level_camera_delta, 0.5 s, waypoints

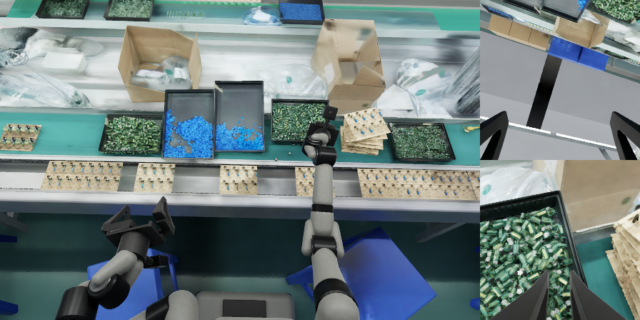R 325 977 666, 27 49 83, 95 0 -30, 18. L -203 683 240, -1 37 93, -95 30 -13, 89. Camera 1064, 1 88 47, 100 -2 0

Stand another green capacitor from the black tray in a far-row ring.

R502522498499506501501 L500500500500500500499
